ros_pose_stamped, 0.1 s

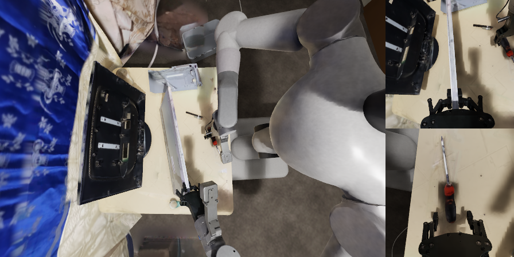R 243 -49 74, 0 2 -100, 97 25 0, 58. L 384 157 243, 34 -63 -69, -93 -13 -34, 12. Camera 355 61 839, -1 -20 -98, -100 7 0
right_pose: {position: {x: 0.2431, y: -0.0491, z: 0.0736}, orientation: {x: -0.612, y: -0.791, z: -0.009, w: 0.008}}
right_gripper: {position: 0.0576}
left_pose: {position: {x: 0.3840, y: 0.1567, z: 0.2426}, orientation: {x: 0.651, y: -0.651, z: 0.375, w: 0.112}}
left_gripper: {position: 0.0116}

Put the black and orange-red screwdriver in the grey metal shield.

right_pose: {position: {x: 0.2415, y: -0.0452, z: 0.0706}, orientation: {x: -0.600, y: -0.800, z: -0.001, w: 0.003}}
right_gripper: {position: 0.0564}
left_pose: {position: {x: 0.3838, y: 0.1566, z: 0.2426}, orientation: {x: 0.650, y: -0.651, z: 0.375, w: 0.113}}
left_gripper: {position: 0.0000}
